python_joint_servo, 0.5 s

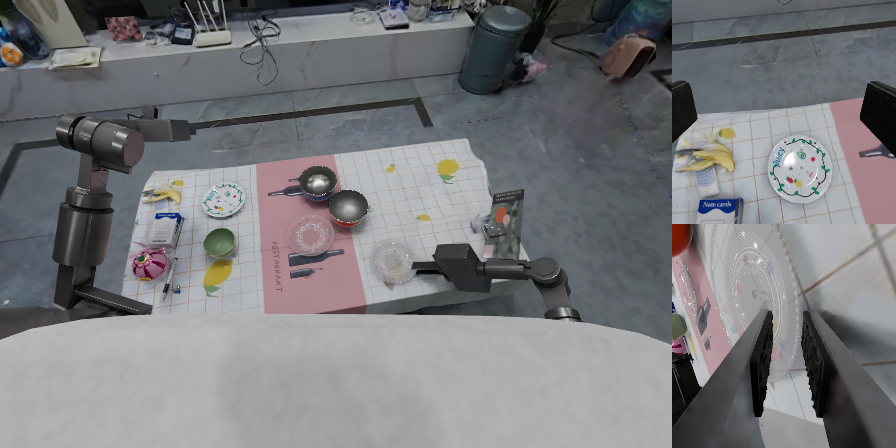R joints 104 -76 -86 -64 63 73 0, 426 -236 25, 28 71 -65, -25 -60 -76, 16. L joints -110 -88 107 -110 7 83 -17, 677 417 309, 74 1 -67, 2 -100 0, 94. Torso joints 14. Base. Camera 64 -1 884, 51 0 -86, 1 -100 0
right.servo_j([1.812, -1.334, -1.506, -1.112, 1.104, 1.282, 0.003])
right.gripper.move(0.016)
left.servo_j([-1.920, -1.537, 1.863, -1.924, 0.116, 1.456, -0.302])
left.gripper.move(0.094)
torso.move(0.014)
base.move(0.000, 0.000, 0.000)

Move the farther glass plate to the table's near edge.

right.servo_j([1.806, -1.326, -1.502, -1.139, 1.110, 1.300, 0.009])
right.gripper.move(0.015)
